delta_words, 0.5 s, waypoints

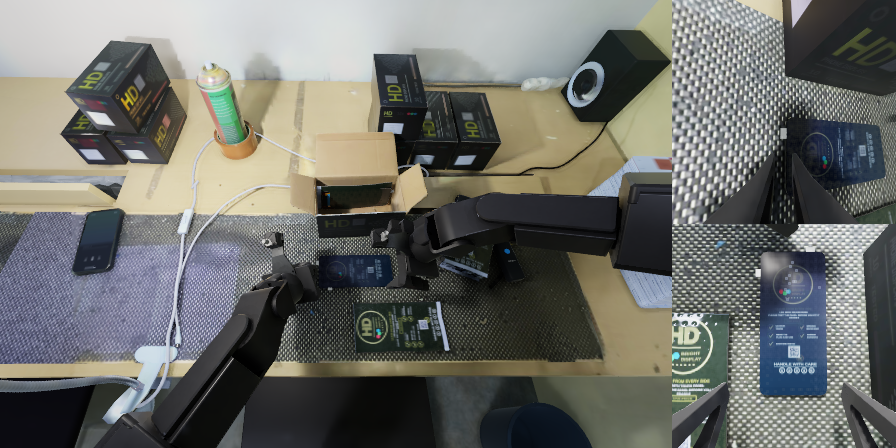R 117 561 218, -46 89 -2, -3 0 100, 86. L -43 591 214, 36 71 61, 88 -47 3, 13. Base. Camera 624, 2 88 48, 100 -2 0

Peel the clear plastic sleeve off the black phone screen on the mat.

R left 13 down 21 away 7 tipleft 1 L right 1 up 1 tipaway 0 close 1 B500500500
